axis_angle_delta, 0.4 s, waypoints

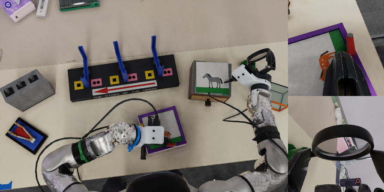R 399 -389 106, 93 -29 -22, 8 -41 91, 79. L 177 -62 75, -12 -81 -58, -99 16 -2, 0. Camera 70 17 958, 28 -3 -96, -11 -99 0

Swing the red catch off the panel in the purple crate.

right position: 0.0 0.0 0.0; rotation: 0.27 0.81 -0.52 0.1; gripper: 8.1
left position: -1.7 0.3 -0.2; rotation: 0.02 0.97 -0.23 1.3
